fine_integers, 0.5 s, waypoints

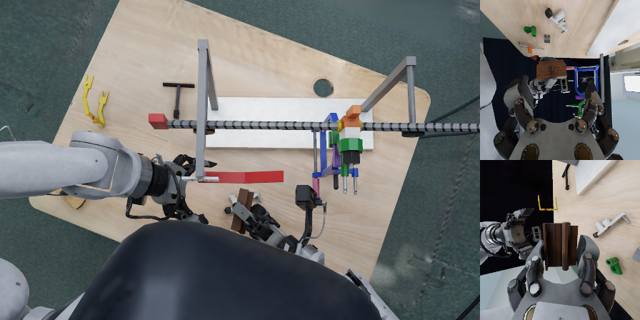R 242 22 136, 34 87 -36, 2 -39 -92, 63. L 247 96 177, 15 -72 -67, 98 19 1, 101. Camera 193 9 1092, 15 6 -99, 37 -93 0
24204,2237,13562,-19483,2065,-3613,6280,24696,9632,17676,15330,18552,-6629,10115

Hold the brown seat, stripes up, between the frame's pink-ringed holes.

25870,4874,12999,-20821,906,-4677,2136,24805,9544,17866,15311,18555,-6655,10212
